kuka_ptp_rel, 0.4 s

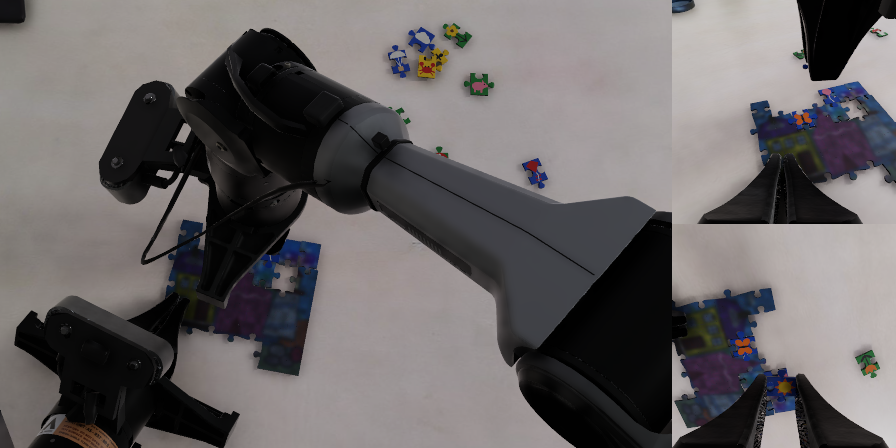R joints 47 121 -86 1 59 -21, 276 0 42, 0 0 -100, 92 -38 0, 18. L joints -73 120 -17 -45 -70 -5, 214 64 12, 78 -38 -50, -44 -90 -1, 1. Camera 19 -10 831, 31 -6 -95, -1 -100 6

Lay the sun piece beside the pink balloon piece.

R: PTP_REL {A1 0.32, A2 1.03, A3 0.48, A4 0.06, A5 -1.47, A6 -6.98}
R: GRIP(13.2)
L: GRIP(1.1)
